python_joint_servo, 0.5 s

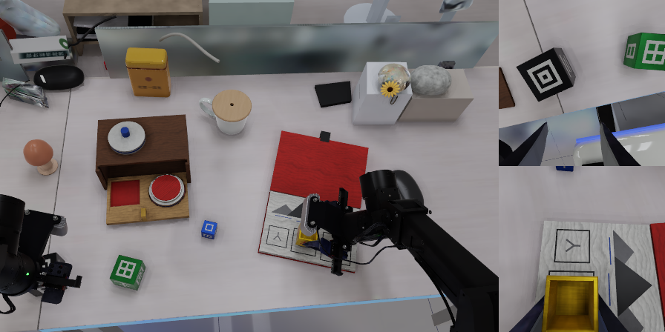R joints 5 97 57 -34 -38 -67, 330 -184 46, 18 61 -77, 97 -26 2, 38. L joints 2 73 64 -71 1 11, 235 297 130, 14 -3 -99, -22 -98 0, 50. Camera 30 15 865, 49 -9 -86, -7 -100 7
right.servo_j([0.089, 1.686, 0.996, -0.593, -0.658, -1.168])
right.gripper.move(0.038)
left.servo_j([0.030, 1.283, 1.110, -1.237, 0.025, 0.192])
left.gripper.move(0.050)

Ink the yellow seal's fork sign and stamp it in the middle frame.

right.servo_j([0.090, 1.707, 0.967, -0.559, -0.648, -1.168])
right.gripper.move(0.000)
